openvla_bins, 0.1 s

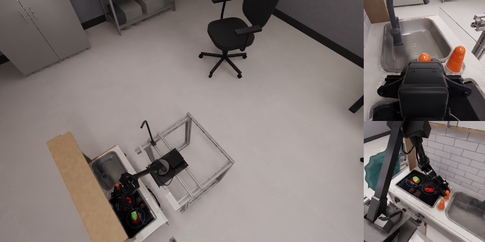R -411 430 1266, -35 -49 80, 92 -33 20, 27. Camera 1350, 0 -49 -87

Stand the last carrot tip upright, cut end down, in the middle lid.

128 128 128 129 128 129 0
